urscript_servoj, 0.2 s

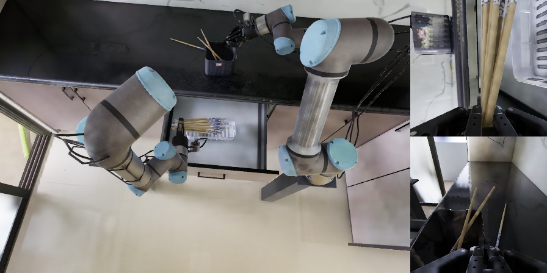R joints 99 -59 105 -144 -35 99, 549 -8 120, -5 82 -57, 100 6 0, 4. L joints -37 -58 145 -112 -46 113, 185 167 -26, 95 10 -31, -32 5 -95, 8. Camera -304 28 1054, 36 1 -93, 9 -100 2
servoj([1.7243, -1.0303, 1.8307, -2.5069, -0.6161, 1.7359]) # right
rq_move(245) # right
servoj([-0.6513, -1.0195, 2.5362, -1.9591, -0.8086, 1.9701]) # left
rq_move(232) # left

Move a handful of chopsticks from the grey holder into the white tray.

rq_move(255) # right
servoj([-0.5813, -1.0545, 2.5513, -2.1034, -0.8451, 2.2212]) # left
rq_move(255) # left
